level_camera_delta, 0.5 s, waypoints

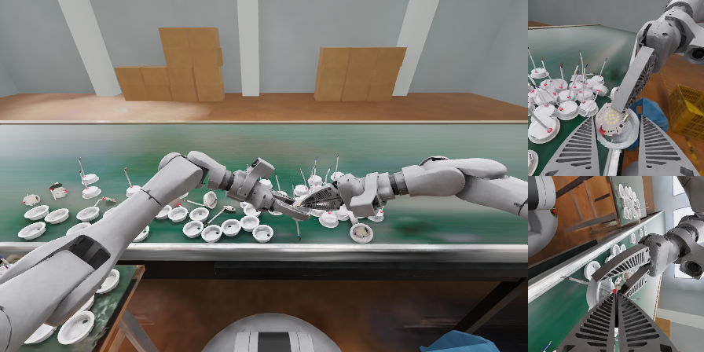R 128 429 512, -81 50 32, -43 -87 25, 1. L 110 456 510, 86 50 8, 20 -19 -96, 74. Base. Camera 617, 0 54 84, 100 0 0

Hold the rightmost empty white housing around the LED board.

R503504494497500498499 L500499500500500500494 B500500500
